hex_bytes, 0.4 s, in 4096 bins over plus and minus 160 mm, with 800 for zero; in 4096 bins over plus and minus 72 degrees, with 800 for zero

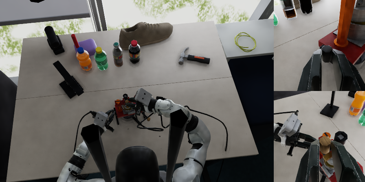R -40 823 354, -85 43 31, 35 0 94, 15. L -124 968 366, 48 25 84, 87 2 -50, 13. Camera 1047, -1 90 44, 100 1 0

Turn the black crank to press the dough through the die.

8587B68D4800800800FFF800800800800800800FFF
